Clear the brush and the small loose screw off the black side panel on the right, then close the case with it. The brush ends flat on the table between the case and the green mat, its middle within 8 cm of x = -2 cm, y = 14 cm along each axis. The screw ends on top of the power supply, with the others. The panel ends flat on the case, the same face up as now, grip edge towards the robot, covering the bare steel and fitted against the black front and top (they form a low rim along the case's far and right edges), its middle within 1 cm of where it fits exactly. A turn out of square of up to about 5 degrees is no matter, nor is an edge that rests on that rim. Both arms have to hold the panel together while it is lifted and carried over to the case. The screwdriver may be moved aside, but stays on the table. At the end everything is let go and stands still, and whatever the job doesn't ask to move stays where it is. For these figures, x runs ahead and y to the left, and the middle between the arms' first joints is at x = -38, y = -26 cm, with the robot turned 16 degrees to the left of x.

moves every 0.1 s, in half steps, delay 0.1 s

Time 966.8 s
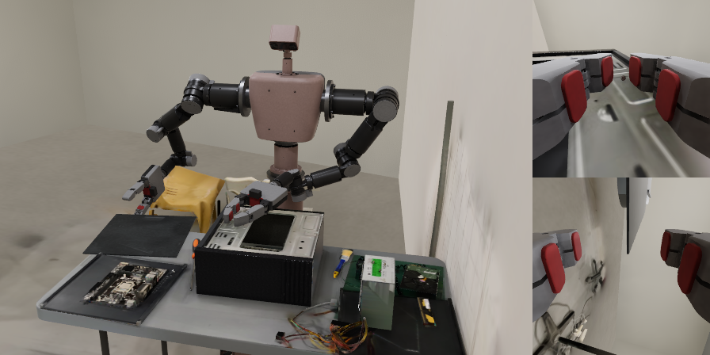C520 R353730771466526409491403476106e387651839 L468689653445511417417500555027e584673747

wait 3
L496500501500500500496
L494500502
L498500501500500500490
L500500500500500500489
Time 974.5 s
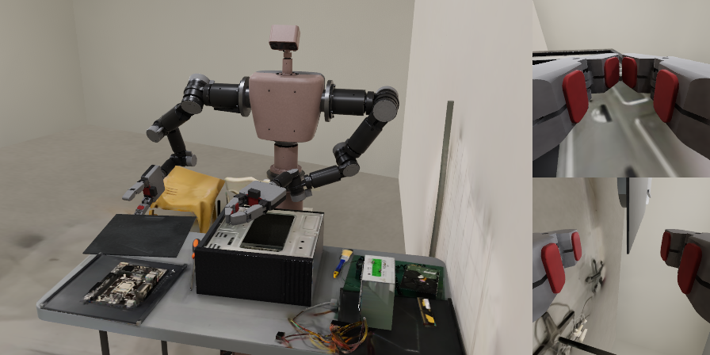C520 R353730771466526409491403476106e387651839 L467689653445511417417500556007e583673747

hold
hold
hold
hold
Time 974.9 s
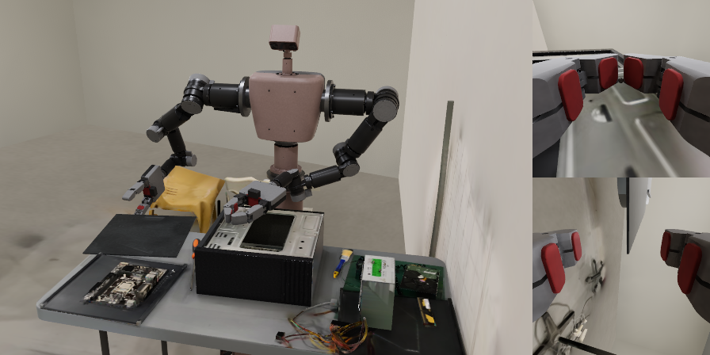C520 R353730771466526409491403476106e387651839 L467689653445511417417500556009e583673747

hold
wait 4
L500492500
L500484500
L500478500
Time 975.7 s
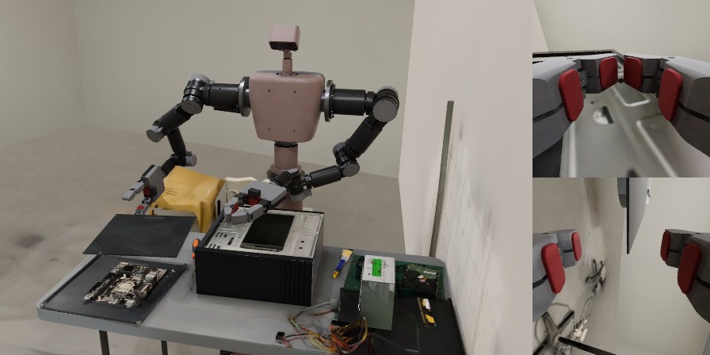C520 R353730771466526409491403476106e387651839 L467689653445511417417500555009e583673747

L500474500
L500474500
L500474500
L500472500
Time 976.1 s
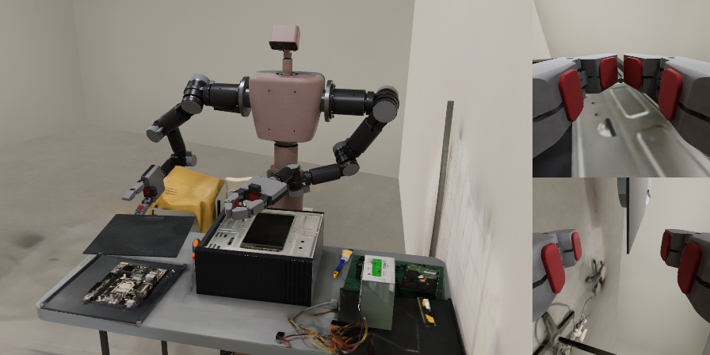C520 R353730771466526409491403476106e387651839 L468683653445511417417501555009e583673750

L500480500
L501492502
hold
hold
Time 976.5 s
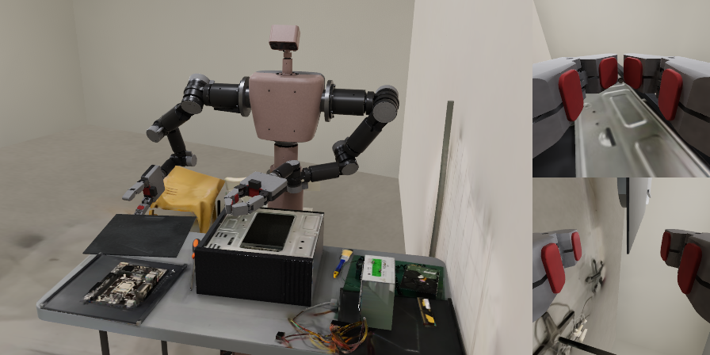C520 R353730771466526409491403476106e387651839 L468681653445511417417500555009e583673751

hold
L511508480501498498500e503502495
L544524432505496497500e515508488
L584524382508494498500e530514482
L618502353504492499500e537514478
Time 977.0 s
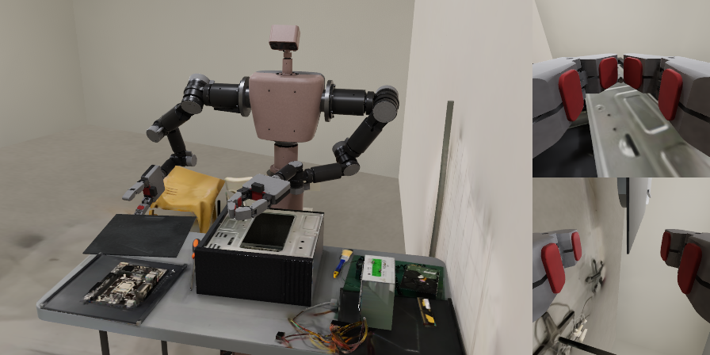C520 R353730771466526409491403476106e387651839 L473683644446514417416500554009e585674750

L634464350497490503500e539512475
L626440375491490506500e533510477
L585450423491494505500e521506486
L535476470e507502496
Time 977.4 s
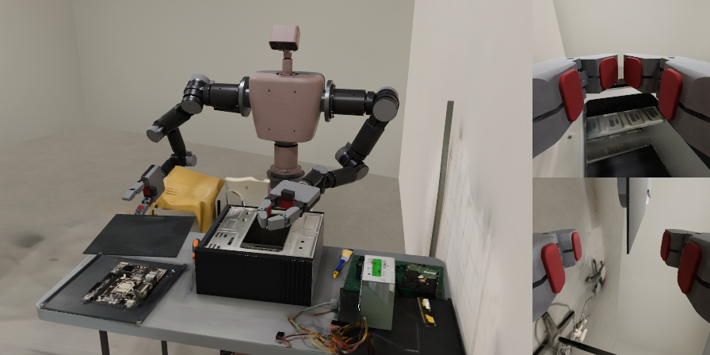C520 R353730771466526409491403476106e387651839 L499675616451511413413499549008e592676745

L507496494
hold
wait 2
L507502496e502500499
L524512483e512502497
